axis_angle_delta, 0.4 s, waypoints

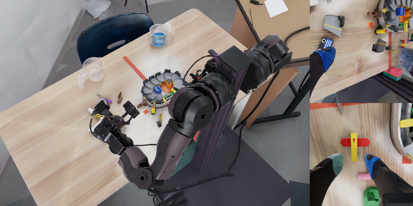R 190 -82 39, 5 34 -94, 100 -10 2, 31. L 238 242 156, 41 -52 -75, -8 -84 54, 92. Camera -261 462 1105, 43 -31 -85, -59 -81 0

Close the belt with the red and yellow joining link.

right position: 0.1 0.4 -0.8; gripper: 0.0
left position: 0.0 0.0 0.0; rotation: 0.36 0.24 -0.90 0.1; gripper: 9.3
